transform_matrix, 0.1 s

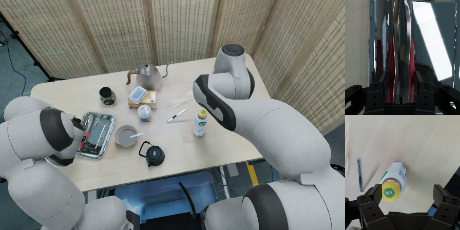R 435 -228 280, 0 0 -100, -81 -59 0, 70. L 422 443 32, 20 -6 -98, -25 -97 1, 35. Camera -41 -26 1096, 48 -2 -88, -6 -100 -1
right matrix: 0.589 -0.808 -0.005 0.435 -0.808 -0.589 0.000 -0.228 -0.003 0.004 -1.000 0.280; gripper: 0.070
left matrix: 0.949 -0.246 0.197 0.422 -0.240 -0.969 -0.056 0.443 0.205 0.006 -0.979 0.032; gripper: 0.035

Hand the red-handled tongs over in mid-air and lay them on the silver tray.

right matrix: 0.590 -0.807 -0.003 0.435 -0.807 -0.590 -0.002 -0.228 -0.001 0.004 -1.000 0.280
left matrix: 0.949 -0.247 0.198 0.422 -0.240 -0.969 -0.058 0.443 0.206 0.007 -0.979 0.032; gripper: 0.049
